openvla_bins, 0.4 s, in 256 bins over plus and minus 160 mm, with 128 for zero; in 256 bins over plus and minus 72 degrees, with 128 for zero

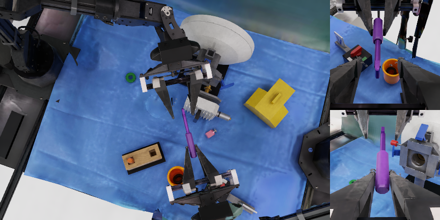R 61 90 651, -24 -95 22, 97 -24 5, 13. L 38 3 648, 20 97 14, -98 21 -5, 38. Camera 911, 0 -20 -98

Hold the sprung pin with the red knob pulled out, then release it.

129 120 132 129 141 131 0 91 76 150 130 119 98 139
